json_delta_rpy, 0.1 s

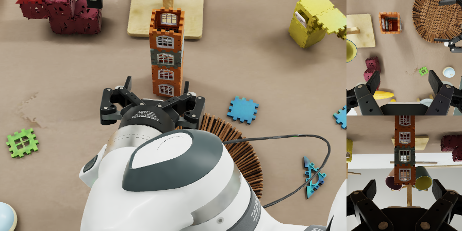R 442 43 198, 91 -7 -42, 8 100 0, 87. L 536 129 314, 0 0 -100, -100 7 0, 87. Camera -7 2 867, 50 2 -86, 4 -100 0

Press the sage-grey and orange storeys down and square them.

{"right": {"position": {"x": 0.3, "y": 0.2, "z": -0.3}}, "left": {"grip": 1.00}}
